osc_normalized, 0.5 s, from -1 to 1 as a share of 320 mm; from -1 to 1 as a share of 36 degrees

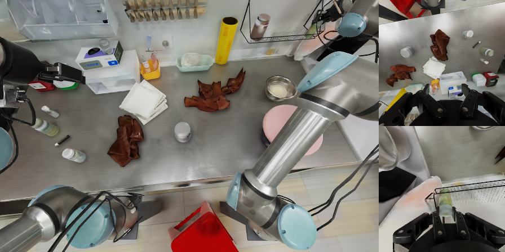R 900 -648 273, 62 -4 -78, 6 100 0, 37. L 375 357 415, 47 -1 -88, 3 100 0, 88. Camera 77 10 746, 43 1 -90, 1 -100 0

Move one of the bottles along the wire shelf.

[-0.004, 0.003, 0.056, 0.000, 0.000, 0.000, 0.99, 0.000, 0.000, 0.000, 0.000, 0.000, 0.000, -1.00]
